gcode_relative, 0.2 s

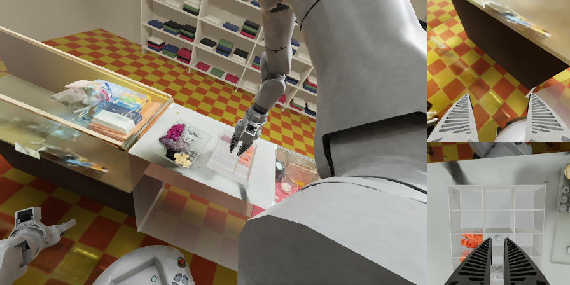R 371 -484 44, 0 0 -100, 77 64 0, 26. L 438 223 -247, 49 0 -87, -2 -100 -1, 119. Base. Head -34 51. Camera 59 -12 586, 50 -52 -70, -48 -83 27

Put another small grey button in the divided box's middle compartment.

T1 G91 G1 X0.2 Y-0.6 Z-0.3 A0.0 B0.0 C0.0 S25.8
